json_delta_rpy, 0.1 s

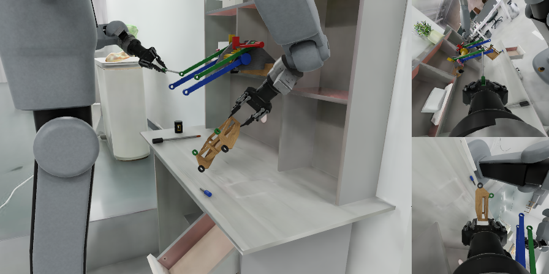R 473 -75 190, -31 65 -69, -67 37 65, 41. L 378 347 316, 50 -71 -48, -70 -1 -72, 15. Camera 25 -881 410, 38 88 -28, 92 -40 0

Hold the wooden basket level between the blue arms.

{"right": {"position": {"x": -3.0, "y": 6.3, "z": 0.0}, "rotation": {"roll": 2.4, "pitch": 2.1, "yaw": -1.9}, "grip": 0.00}, "left": {"grip": 0.00}}
